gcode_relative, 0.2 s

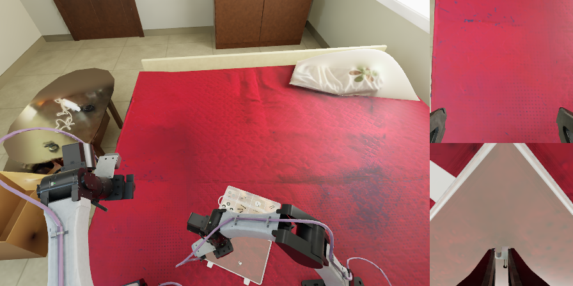R 165 51 19, 0 -2 -100, 94 34 0, 10. L 273 353 317, 46 -1 -89, 0 -100 1, 90. Camera -67 56 907, 64 -1 -76, -6 -100 -3

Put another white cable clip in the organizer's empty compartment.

T1 G91 G1 X0.3 Y1.1 Z18.1 A0.0 B0.0 C0.0 S3.7
